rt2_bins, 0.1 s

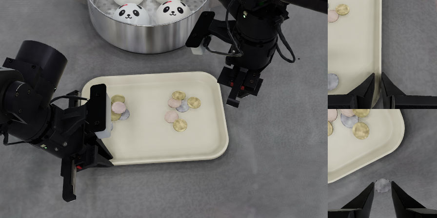R 367 -130 51, 3 -2 -100, 88 -48 4, 23. L 268 97 22, -1 -53 -85, -100 1 1, 9. Camera -33 31 620, 54 -4 -84, -8 -100 0

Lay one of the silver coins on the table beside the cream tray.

0 132 120 122 128 128 133 212 128 128 128 128 128 128 250
